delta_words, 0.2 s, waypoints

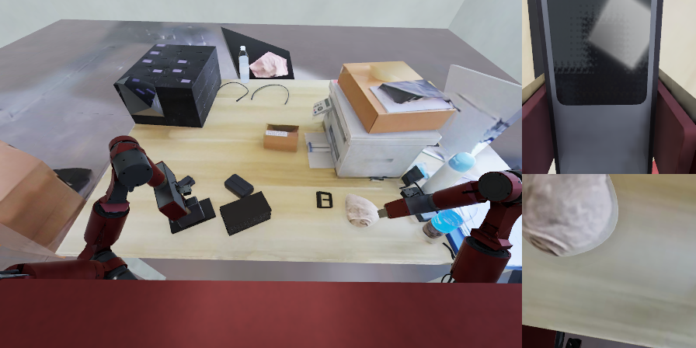R 421 591 324, -6 94 34, 99 0 17, 92. L -251 604 348, 15 99 7, 46 0 -89, 34. Base. Head 0 52. Camera 730, 0 78 63, 100 0 0

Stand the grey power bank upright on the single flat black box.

R right 0 tipaway 0 close 1 L left 17 down 8 away 24 cw 2 close 34 B500500500
